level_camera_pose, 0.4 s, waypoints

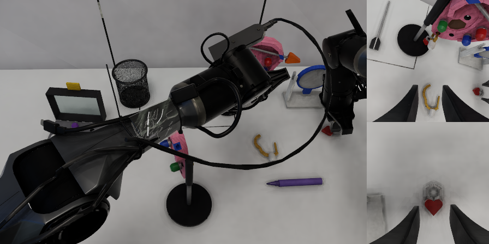R 352 580 459, 26 97 0, -3 1 -100, 35. L 114 454 425, 19 79 58, 92 -36 19, 27. Camera 623, -1 78 62, 100 1 0
R588645365526597500497501400035 L529614356519579558592464519027

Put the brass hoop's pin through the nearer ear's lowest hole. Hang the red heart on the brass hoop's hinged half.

L548644344512571570599498484027
